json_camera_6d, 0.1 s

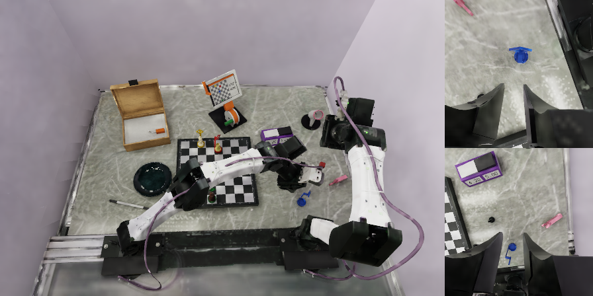R 355 -22 851, 7 -14 99, 99 14 -5, 31. L 263 139 921, 66 56 50, -34 82 -46, 28. Camera 953, 2 -52 -86
{"right": {"position": [0.355, -0.022, 0.851], "rotation": [0.128, -0.981, -0.144, 0.989, 0.137, -0.053], "gripper": 0.031}, "left": {"position": [0.263, 0.139, 0.921], "rotation": [0.666, -0.134, -0.734, -0.342, 0.820, -0.460], "gripper": 0.028}}

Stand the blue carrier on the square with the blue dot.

{"right": {"position": [0.355, -0.023, 0.851], "rotation": [0.130, -0.980, -0.152, 0.989, 0.139, -0.050], "gripper": 0.032}, "left": {"position": [0.258, 0.148, 0.921], "rotation": [0.675, -0.141, -0.724, -0.358, 0.796, -0.488], "gripper": 0.028}}
